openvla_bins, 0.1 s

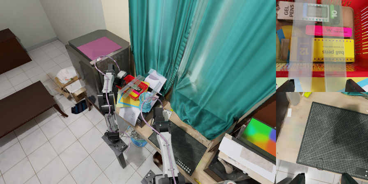R 170 207 922, 32 12 94, 87 35 -35, 30. L -129 -74 1203, 45 19 87, 78 39 -49, 42. Camera 1264, 0 -63 -78

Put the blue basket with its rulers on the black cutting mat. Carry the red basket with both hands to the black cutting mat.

123 125 132 129 127 126 81 126 126 133 128 128 127 117
